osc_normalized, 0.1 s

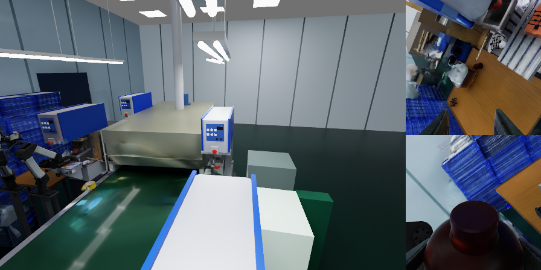R 179 -12 325, 11 99 -10, 83 -14 -54, 69. L 190 188 519, 86 -16 -48, -49 -48 -73, 37. Camera -1129 -1723 1119, 93 19 -31, 20 -98 0

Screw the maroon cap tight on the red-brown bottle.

[0.000, 0.000, 0.002, -0.032, -0.260, 0.027, -0.13, 0.000, 0.000, 0.000, 0.000, 0.000, 0.000, 0.26]
